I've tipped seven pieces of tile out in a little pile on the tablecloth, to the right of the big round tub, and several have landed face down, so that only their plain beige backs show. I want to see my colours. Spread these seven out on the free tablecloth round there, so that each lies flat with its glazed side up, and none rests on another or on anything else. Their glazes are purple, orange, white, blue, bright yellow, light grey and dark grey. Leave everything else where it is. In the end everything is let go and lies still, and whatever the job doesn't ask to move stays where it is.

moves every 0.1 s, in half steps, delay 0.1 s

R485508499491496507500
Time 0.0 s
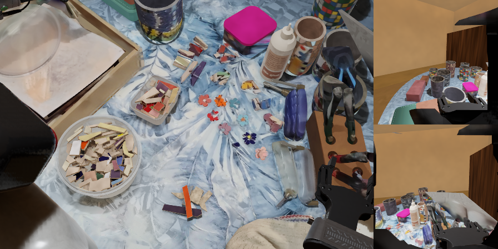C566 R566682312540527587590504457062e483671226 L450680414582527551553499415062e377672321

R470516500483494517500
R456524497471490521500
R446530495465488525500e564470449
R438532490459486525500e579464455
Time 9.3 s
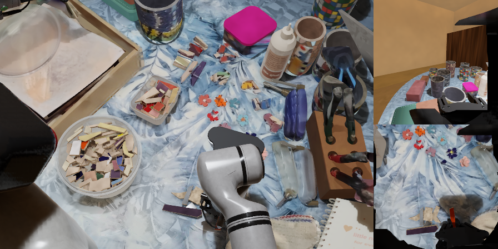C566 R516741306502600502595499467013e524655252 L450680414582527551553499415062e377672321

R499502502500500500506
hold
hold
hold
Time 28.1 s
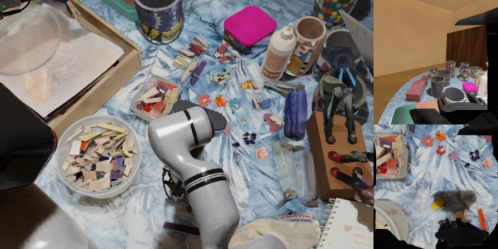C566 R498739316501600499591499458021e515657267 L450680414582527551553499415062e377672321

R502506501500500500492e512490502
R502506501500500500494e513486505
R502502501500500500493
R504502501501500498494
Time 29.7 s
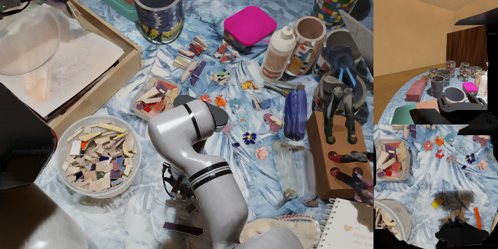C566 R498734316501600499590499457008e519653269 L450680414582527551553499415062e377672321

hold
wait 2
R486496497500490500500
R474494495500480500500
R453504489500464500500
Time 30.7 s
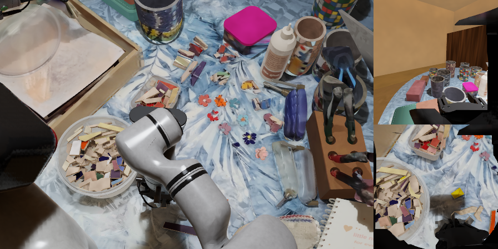C566 R484737313501600500600499495008e516654272 L450680414582527551553499415062e377672321

R485520499502488501500
R500518500
R501516498
R500508500500500500514
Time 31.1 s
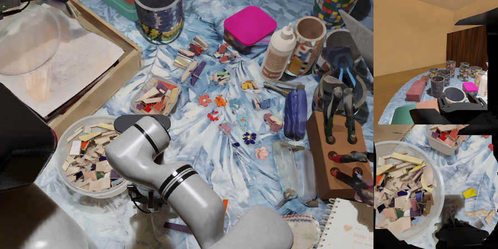C566 R482740313501600500600499500008e516653273 L450680414582527551553499415062e377672321

R500504500500500500510e504492508
R500502500500500500506e504492508
hold
hold
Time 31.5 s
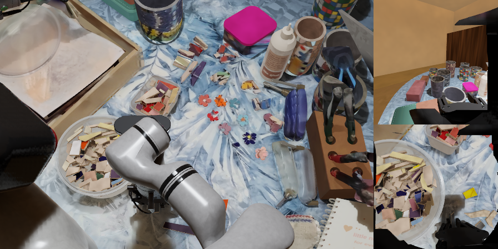C566 R482741313501600500600499500017e517652273 L450680414582527551553499415062e377672321

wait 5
R500490500
R502478501
R509472503498482493500
R516474504498464489500
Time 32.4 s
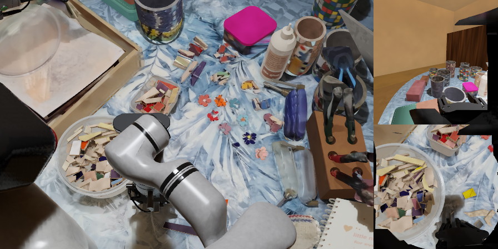C566 R482738313501600500600499502017e517651275 L450680414582527551553499415062e377672321

R518478504497444484510e504458542
R524484505497434480510e500454547
R526486512494426476507
R527490512490424475500
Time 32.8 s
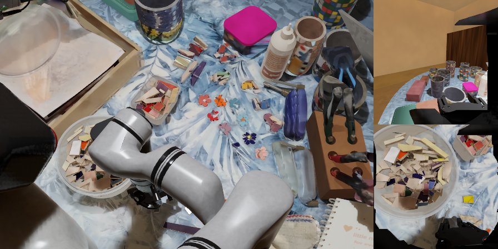C566 R486734314513599501589488543026e517644282 L450680414582527551553499415062e377672321

R526492510486422475500
R526494510482422474500
R526496510480424473500e459466547
R524496509476424474500e457472541
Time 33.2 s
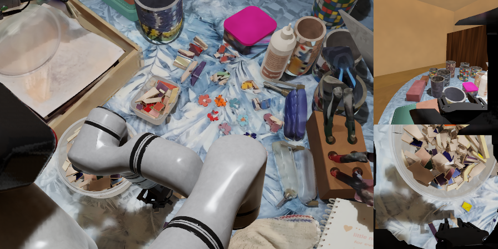C566 R493733316532595503542483589027e510637292 L450680414582527551553499415062e377672321

R519498511477434476500
R518502509478444479500
R515508506480456484500
R509512503485468488500
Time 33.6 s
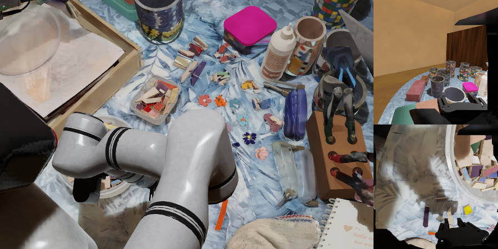C566 R496733317544590504503495600027e504634297 L450680414582527551553499415062e377672321

R502508501493484495500
hold
Re501508496
Re500508496
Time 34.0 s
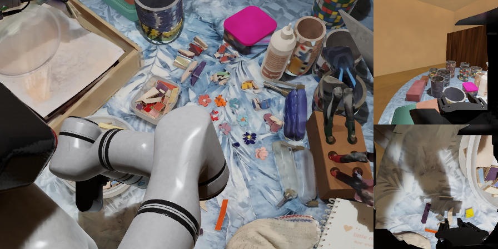C566 R497734317546589504492499600027e501635298 L450680414582527551553499415062e377672321

hold
hold
hold
R501506498
R501514498
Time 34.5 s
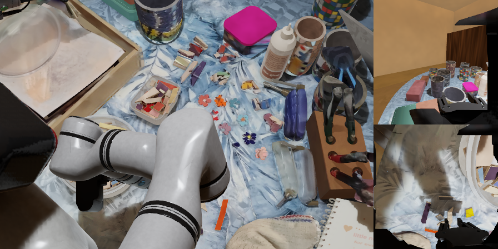C566 R497734317546588504492499600027e501635298 L450680414582527551553499415062e377672321

R499518497500502500500
R497518497
R499516497e498526489
R500516500e499528485
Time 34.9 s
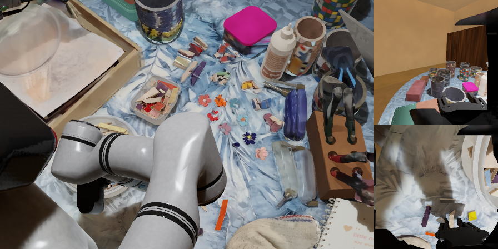C566 R497738317546588504492499600027e500638297 L450680414582527551553499415062e377672321

R501512498500502500495
R499506497500500500495
R500504500500500500492
R500506500500500500495
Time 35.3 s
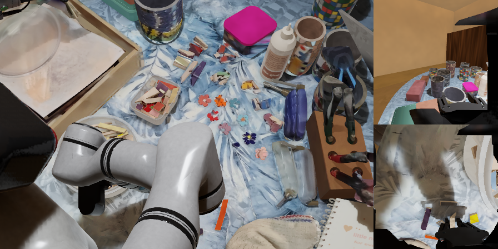C566 R497739317547588504493499600022e500641295 L450680414582527551553499415062e377672321

R500504500500500500492
R498502499500500500492e500512494
R498502499500500500492e500512494
R501502498500502500493
